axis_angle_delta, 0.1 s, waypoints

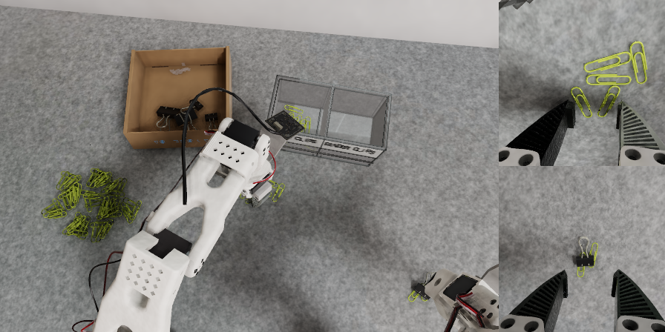R 115 -236 73, 19 -15 -97, -57 -82 2, 36. L 231 12 13, -10 3 -99, -64 -77 4, 33. Camera 113 -19 497, 31 6 -95, 10 -99 -3

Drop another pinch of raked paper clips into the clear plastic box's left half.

right position: 0.0 0.0 0.0; rotation: 0.68 0.73 0.13 0.3; gripper: 3.6
left position: -0.2 0.1 -0.3; rotation: -0.22 -0.92 0.32 0.2; gripper: 2.9
